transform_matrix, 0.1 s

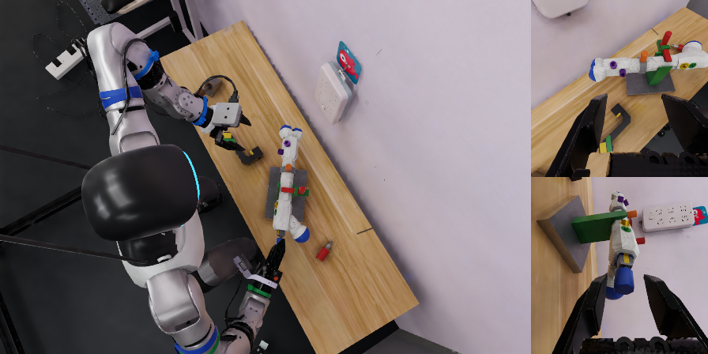R 214 -77 106, 65 76 0, 9 -7 99, 41. L 203 182 210, 68 -37 -63, -49 -87 -1, 60. Camera 148 -161 1067, 8 26 -96, 95 -30 0
right matrix: -0.750 0.092 0.655 0.214 0.651 -0.074 0.756 -0.077 0.118 0.993 -0.004 0.106; gripper: 0.041
left matrix: 0.547 -0.492 0.677 0.203 -0.320 -0.870 -0.374 0.182 0.773 -0.012 -0.634 0.210; gripper: 0.060

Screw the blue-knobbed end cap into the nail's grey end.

right matrix: -0.751 0.090 0.654 0.215 0.650 -0.078 0.756 -0.077 0.119 0.993 0.000 0.104; gripper: 0.036
left matrix: 0.547 -0.493 0.677 0.203 -0.320 -0.870 -0.375 0.182 0.774 -0.011 -0.634 0.210
